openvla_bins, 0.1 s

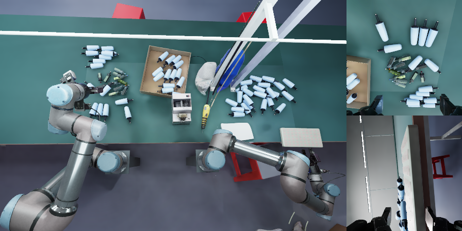R 993 258 1301, -5 -94 35, -15 35 92, 56. L -437 -141 933, -7 -22 97, -100 1 -7, 87. Camera 1297, 6 -26 -96

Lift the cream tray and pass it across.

128 129 129 129 129 126 162 128 128 128 128 128 128 254
